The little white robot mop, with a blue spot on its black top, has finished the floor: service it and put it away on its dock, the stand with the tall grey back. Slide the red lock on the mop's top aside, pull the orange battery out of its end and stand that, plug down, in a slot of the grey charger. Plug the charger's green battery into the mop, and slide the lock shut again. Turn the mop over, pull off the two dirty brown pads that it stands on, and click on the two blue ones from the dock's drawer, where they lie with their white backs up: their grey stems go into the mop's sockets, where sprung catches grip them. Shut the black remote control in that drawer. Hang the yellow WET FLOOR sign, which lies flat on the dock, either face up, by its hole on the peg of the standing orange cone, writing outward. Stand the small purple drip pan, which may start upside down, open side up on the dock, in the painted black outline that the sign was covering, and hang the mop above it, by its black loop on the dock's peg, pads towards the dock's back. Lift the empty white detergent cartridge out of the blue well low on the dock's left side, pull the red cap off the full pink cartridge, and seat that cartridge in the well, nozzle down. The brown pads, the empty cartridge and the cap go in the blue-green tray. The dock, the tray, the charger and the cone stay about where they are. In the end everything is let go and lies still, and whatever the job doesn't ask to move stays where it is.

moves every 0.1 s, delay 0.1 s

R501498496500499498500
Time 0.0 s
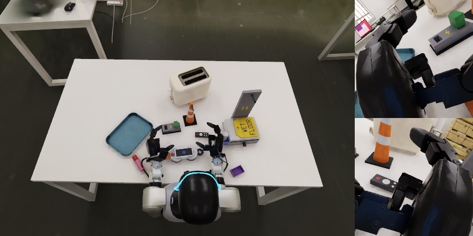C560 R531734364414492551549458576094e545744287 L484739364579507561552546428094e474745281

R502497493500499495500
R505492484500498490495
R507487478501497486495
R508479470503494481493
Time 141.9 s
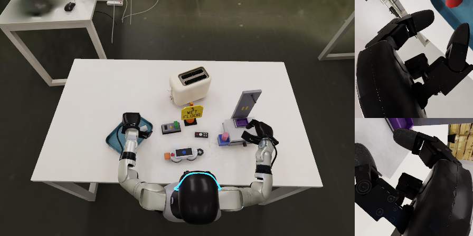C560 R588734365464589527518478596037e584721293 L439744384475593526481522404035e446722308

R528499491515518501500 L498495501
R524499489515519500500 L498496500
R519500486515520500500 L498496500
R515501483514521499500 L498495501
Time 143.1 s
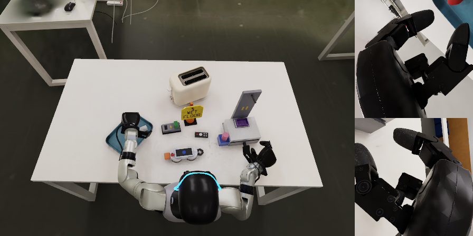C560 R599746350499569572576454545037e567739278 L438744384475593526482522404035e445722308

R485504500504514498500
R484503501503509498500
R484501502502507497500
R481504503502506499500
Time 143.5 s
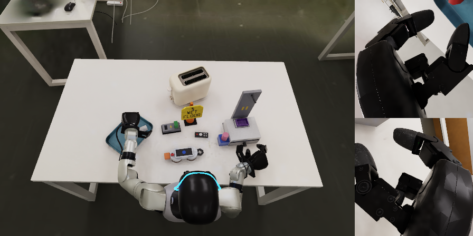C560 R594749349512566574583453528037e558743281 L438743384475593527482523404035e445722308

R484501503502505498500
R486501503502503498500
R490500503
R489499503501501498500
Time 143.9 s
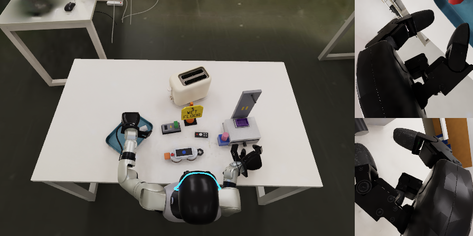C560 R590751349518565574585452521037e552744282 L438743384476593527482523404035e445722308

R488499504
R486500504501501499500
R487500504501501499500
R489500503
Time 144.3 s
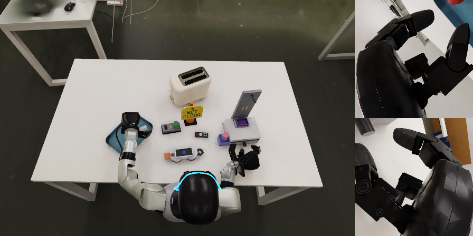C560 R588751350520565574586452518037e550744283 L438743384476593527482523404035e445722308

R492498503
R493498503
R493498503
R493497503
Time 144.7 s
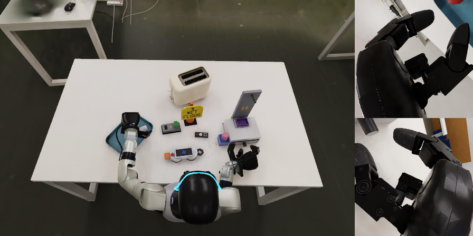C560 R587752350522565573586452517037e549744283 L438743384476593527482523404035e445722308

R493497503
R493497503
R493497503
R493497503
R494497503
R495497502
R497498501
R498498501
